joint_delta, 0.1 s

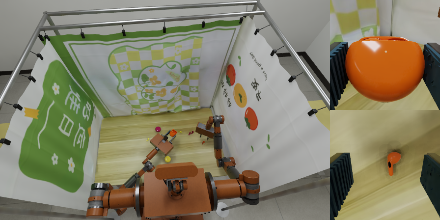R joints 132 -87 -91 -90 3 130 30, 448 -301 74, 2 -2 -100, -49 -87 1, 51. L joints -83 -90 142 -103 25 13 -21, 462 -39 141, 68 -73 -6, -73 -68 2, 48. Camera -118 41 1395, 54 -3 -84, -8 -100 -2

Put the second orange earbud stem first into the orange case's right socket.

R490510505509515491482499 L496504501497498501499457
